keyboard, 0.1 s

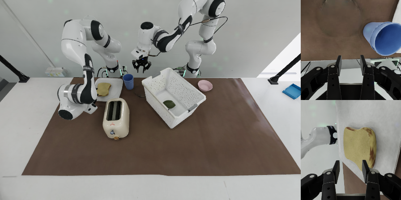R -403 706 585, 5 50 87, -5 87 -50, 44. L -71 633 736, -17 98 5, -99 -16 -5, 40. Camera 790, 1 81 59, 100 -1 0

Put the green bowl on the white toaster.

R> a21 r4 s7 k2 e5 j2 L> d30 f1 w4 j1
